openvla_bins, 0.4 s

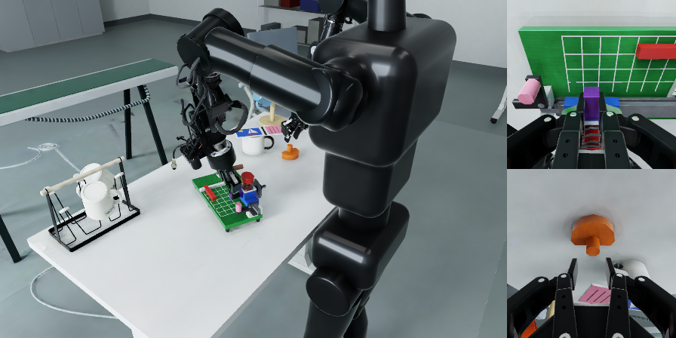R 137 -115 1403, -22 63 75, -81 30 -50, 40. L -55 67 1103, 23 76 61, -47 -47 75, 16. Camera 704, 0 -86 -52

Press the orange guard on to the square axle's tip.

127 143 139 128 128 128 116 128 128 128 128 128 128 0
